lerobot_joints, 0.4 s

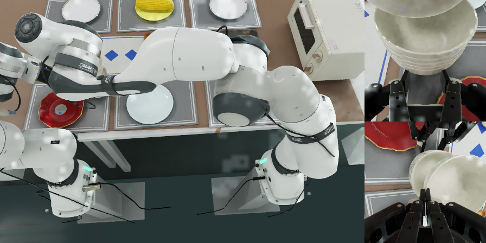R joints 76 37 -5 -64 -15 106 -15, 272 299 177, 27 1 -96, 96 6 27, 4. L joints -3 -15 19 -160 -46 117 142, 323 362 42, 0 -74 -67, -100 0 1, 47. Camera -257 -12 931, 41 -2 -91, -5 -100 0
{"right_j1.pos": 76.3, "right_j2.pos": 36.9, "right_j3.pos": -4.9, "right_j4.pos": -64.3, "right_j5.pos": -15.0, "right_j6.pos": 106.0, "right_j7.pos": -15.5, "right_grip.pos": 4, "left_j1.pos": -3.0, "left_j2.pos": -15.4, "left_j3.pos": 19.1, "left_j4.pos": -159.7, "left_j5.pos": -46.3, "left_j6.pos": 116.7, "left_j7.pos": 141.6, "left_grip.pos": 54}

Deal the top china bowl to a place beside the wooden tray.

{"right_j1.pos": 76.2, "right_j2.pos": 35.9, "right_j3.pos": -4.4, "right_j4.pos": -65.0, "right_j5.pos": -14.8, "right_j6.pos": 106.1, "right_j7.pos": -16.7, "right_grip.pos": 0, "left_j1.pos": -3.0, "left_j2.pos": -15.4, "left_j3.pos": 19.1, "left_j4.pos": -159.7, "left_j5.pos": -46.4, "left_j6.pos": 116.7, "left_j7.pos": 141.6, "left_grip.pos": 54}
